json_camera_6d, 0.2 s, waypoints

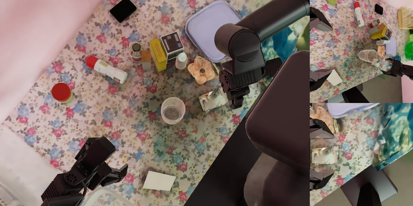R 225 -36 1180, 0 19 98, 31 93 -18, 78. L -111 133 1012, 43 -28 86, 72 69 -13, 89. Camera 1199, 0 -20 -98
{"right": {"position": [0.225, -0.036, 1.180], "rotation": [0.950, -0.308, 0.060, 0.314, 0.933, -0.177], "gripper": 0.078}, "left": {"position": [-0.111, 0.133, 1.012], "rotation": [0.554, -0.673, -0.490, 0.715, 0.686, -0.133], "gripper": 0.089}}

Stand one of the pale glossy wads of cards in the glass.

{"right": {"position": [0.225, -0.031, 1.187], "rotation": [0.946, -0.320, 0.060, 0.325, 0.928, -0.181], "gripper": 0.077}, "left": {"position": [-0.111, 0.134, 1.012], "rotation": [0.552, -0.675, -0.489, 0.717, 0.684, -0.136], "gripper": 0.090}}
